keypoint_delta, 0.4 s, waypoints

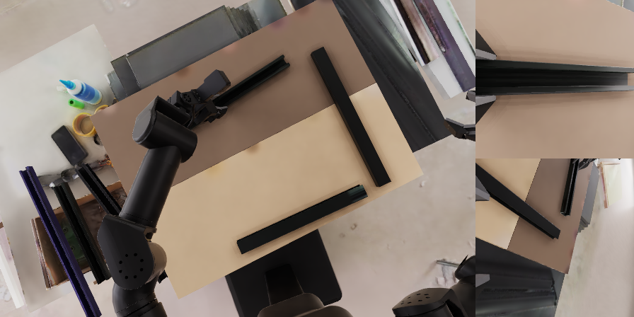R 491 702 143, -63 58 52, 64 0 77, 75. L -80 879 198, 42 87 27, 55 0 -84, 37. Camera 919, -3 100 4, 100 3 0

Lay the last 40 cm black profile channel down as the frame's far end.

R500500500500501500500501500 L501495500481500530521500468
